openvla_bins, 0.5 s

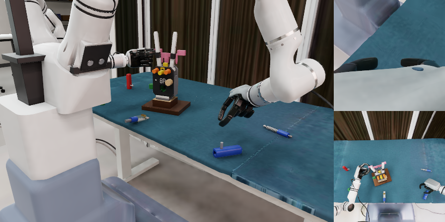R 161 31 762, -70 63 34, 11 -37 92, 35, tips -10 96 123, -26 123 149, -24 69 86, -40 74 73, -55 78 62. L -40 -252 1089, 88 -10 -47, 42 -32 85, 11, tips -13 98 113, 3 113 148, 10 72 83, 28 75 80, 45 79 71. Camera 377, 0 -94 -35

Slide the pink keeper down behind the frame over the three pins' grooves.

151 144 115 132 111 60 105 128 128 128 128 129 128 128 128 128 128 128 128 128 128 128 128 128 128 128 128 128 0 128 128 128 128 128 128 128 128 128 128 128 128 128 128 128
